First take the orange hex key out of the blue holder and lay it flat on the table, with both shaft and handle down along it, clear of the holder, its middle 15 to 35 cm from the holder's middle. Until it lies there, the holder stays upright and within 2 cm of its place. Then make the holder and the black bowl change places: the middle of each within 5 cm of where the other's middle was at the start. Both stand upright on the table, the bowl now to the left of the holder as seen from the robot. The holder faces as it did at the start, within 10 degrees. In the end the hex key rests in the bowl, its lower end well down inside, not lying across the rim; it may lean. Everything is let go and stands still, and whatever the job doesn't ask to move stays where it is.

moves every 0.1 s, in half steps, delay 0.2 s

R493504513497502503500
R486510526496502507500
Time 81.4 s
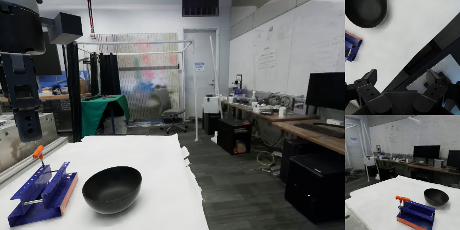C512 R449521307498600500570501428085

R470522560489506517500
R457532584483508523500
R442540611478510529500
R437544617478510531500
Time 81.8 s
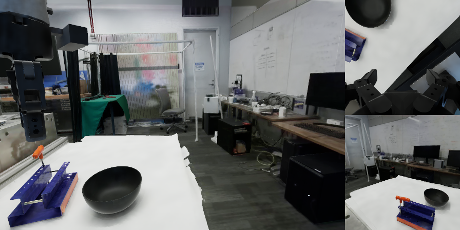C512 R445524315490599495567503426085

R435546621476512533500
R435546621476512533500
R435546621475512532500
R435546621476510533500
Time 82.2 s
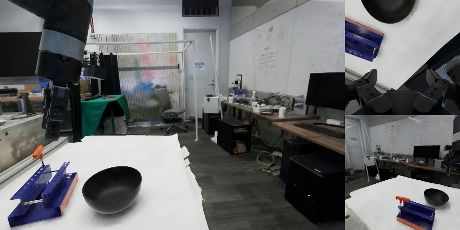C512 R434532337470594483561505421085

R435546621476512533500
R435546621476512533500
R434546623475512532500
R434546623476510533500
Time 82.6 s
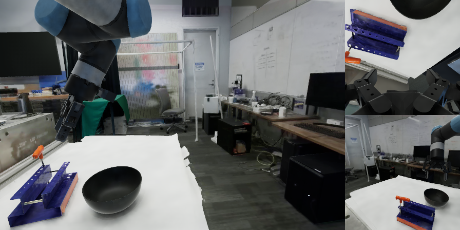C512 R423539359450582473554505416085

R435546621476510533500
R435546621476512533500
R434556597476512530500
R430566572476512530500
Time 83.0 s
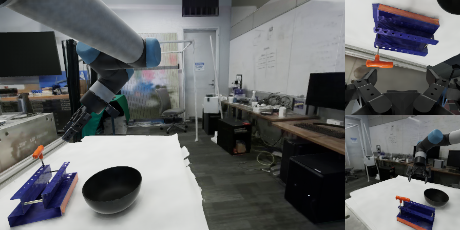C512 R412546382433566467547504412085

R444560529482508524500
R461548509488504516500
R482526493494500506500
R489516495
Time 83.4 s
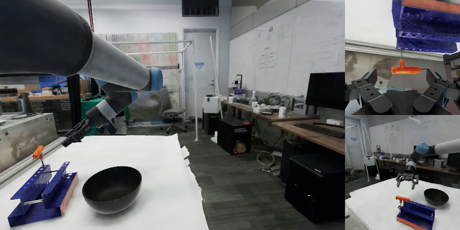C512 R402556391422551465542501409085

R496508496
R496508496
R496508496
R497504497
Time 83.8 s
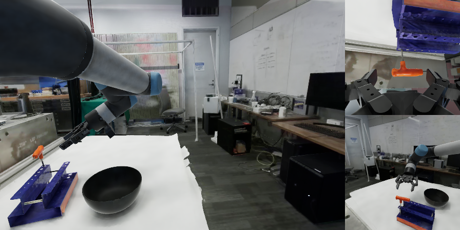C512 R402557390422551464542500409085

hold
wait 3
R490508493500500500490
R480514489500502500490
R457526478500502500467
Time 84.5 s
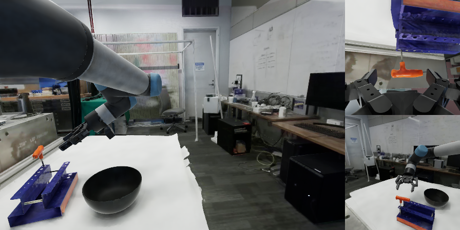C512 R401558390422550464542500409085

R443532473501500501476
R440532470501500501461
R449526473501500501476
R464514482501500499484
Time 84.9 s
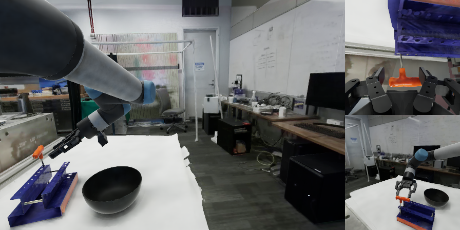C512 R392565386421550464542500409052

R473508488
R487498496501500499490
R494494497500500500490
R500490500500500500464
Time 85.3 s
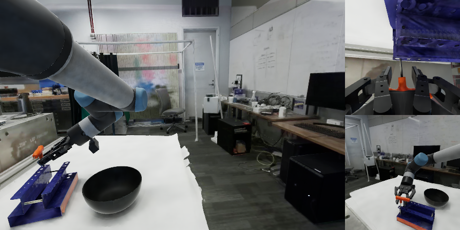C512 R387568383421550464542500409036

R500488500500500500473
R501490501503500500475
R501490501503500500488
R501494501503500500488
